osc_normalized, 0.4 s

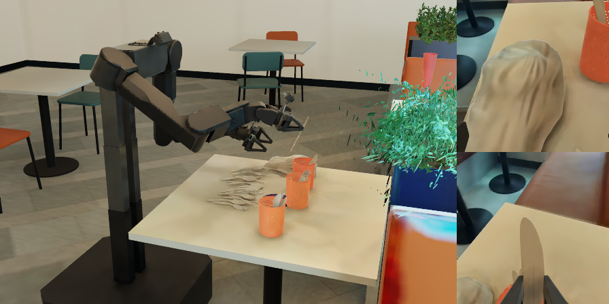R 607 113 254, 84 36 -39, 39 -92 -2, 14. L 440 251 117, 92 5 -38, 4 -100 -2, 99. Camera 1003 -1722 833, -33 88 -34, 94 35 0

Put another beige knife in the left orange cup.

[0.100, 0.177, -0.206, 0.024, -0.132, 0.040, 0.85, 0.000, 0.000, 0.000, 0.000, 0.000, 0.000, -0.98]
